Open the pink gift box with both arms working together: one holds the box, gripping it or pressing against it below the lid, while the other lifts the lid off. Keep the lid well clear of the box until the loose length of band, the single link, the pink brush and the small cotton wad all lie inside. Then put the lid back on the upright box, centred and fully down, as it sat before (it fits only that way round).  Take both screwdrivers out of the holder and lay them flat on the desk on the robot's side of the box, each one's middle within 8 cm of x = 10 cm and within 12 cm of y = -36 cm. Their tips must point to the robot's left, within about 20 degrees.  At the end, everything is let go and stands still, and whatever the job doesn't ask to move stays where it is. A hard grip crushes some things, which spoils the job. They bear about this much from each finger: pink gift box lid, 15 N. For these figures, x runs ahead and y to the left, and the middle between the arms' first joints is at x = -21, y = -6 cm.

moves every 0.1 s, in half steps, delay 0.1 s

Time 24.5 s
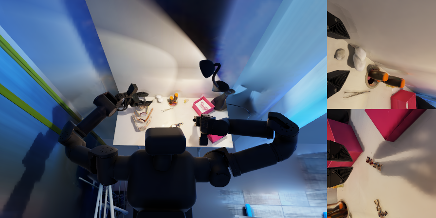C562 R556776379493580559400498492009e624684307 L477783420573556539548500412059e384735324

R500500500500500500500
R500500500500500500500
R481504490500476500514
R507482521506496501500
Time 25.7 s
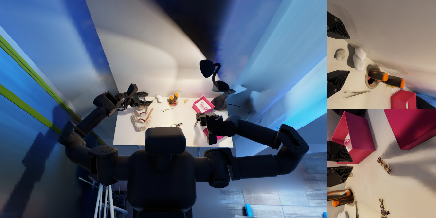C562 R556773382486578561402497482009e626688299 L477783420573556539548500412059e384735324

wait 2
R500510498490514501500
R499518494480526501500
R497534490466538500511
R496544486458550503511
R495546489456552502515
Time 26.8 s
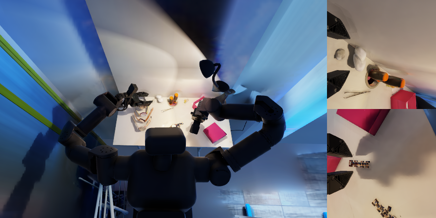C562 R556788378508598520409499541027e611676327 L477783420573556539548500412059e384735324

R500538502
R500526500
R502522500
R502514500500502500479
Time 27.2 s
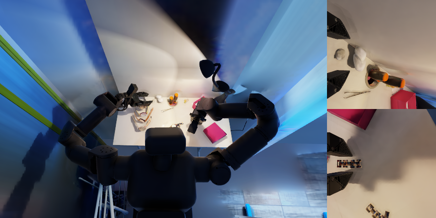C562 R555796378508598516410500544029e608680332 L477783420573556539548500412059e384735324

R502506500500502500479
R501506496498500500485
R503506494498500500494
R503506494498500500494
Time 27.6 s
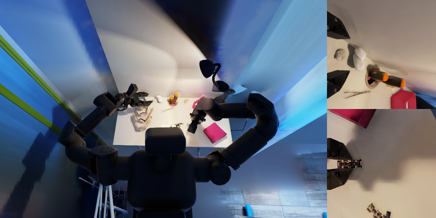C562 R555796379508598517411500545015e608680332 L477783420573556539548500412059e384735324

R501506494498500500494
R501506494
R503506494
R503506494
R501506494
R501506494
R503506494
R503506494
R501506494
R501506494
R503506494
R503506494
R501506494
R501506494
R503472494506492499490
R501440496514482498490
R499424506528468498490
R501426512538456499490
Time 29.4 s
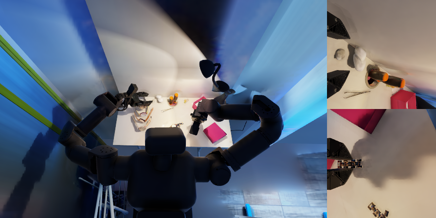C562 R556787380507595529405497531015e613678324 L477783420573556539548500412059e384735324

R500436504538452499490
R501440506540452499490
R501442510540454499490
R502442514540454499490
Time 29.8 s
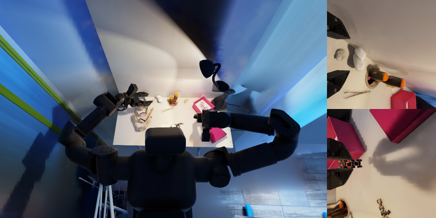C562 R556776382495585553400496497015e622680308 L477783420573556539548500412059e384735324

R521456556531466502490
R535470598523478505490e503500490
R554490606516488498490e488454530
R549514587508492497490
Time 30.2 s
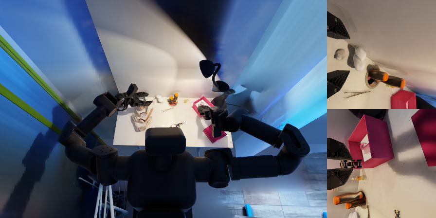C562 R561768395480572567404499472015e627689297 L477783420573556539548500412059e384735324

R529538551
R516558518
R502566498
R502562498
